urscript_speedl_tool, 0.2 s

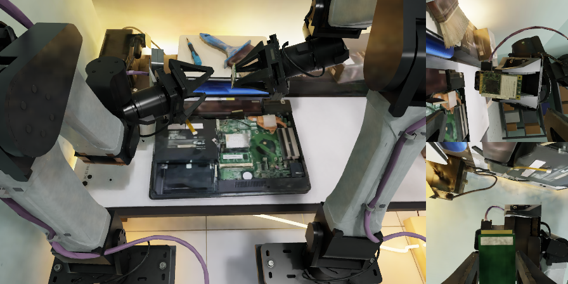R 59 409 419, -93 37 -1, 10 23 -97, 29. L -13 408 392, 86 8 50, 17 -98 -13, 76. Camera 563, 1 84 54, 100 -1 0

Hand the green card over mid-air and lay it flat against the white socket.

speedl(in_tool([-0.001, 0.001, 0.002, 0.00, -0.01, 0.05]), a=5) # right
rq_move(184) # right
speedl(in_tool([-0.001, -0.003, 0.001, -0.02, 0.01, -0.02]), a=5) # left
rq_move(41) # left
